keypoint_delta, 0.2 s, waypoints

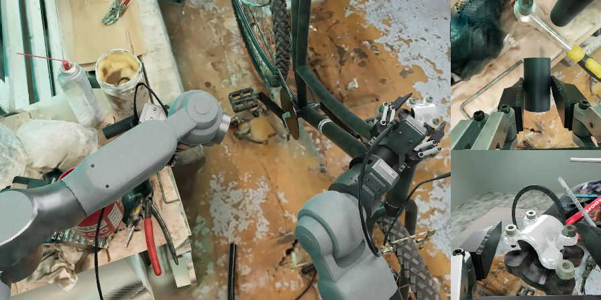R 347 716 447, 66 17 73, 72 14 -68, 74. L -137 1004 502, -26 94 20, 30 -12 95, 25. Camera 1063, 0 89 46, 100 0 0

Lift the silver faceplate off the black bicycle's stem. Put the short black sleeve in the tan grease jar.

R501498503515503483482497516 L502475501495498493501495523
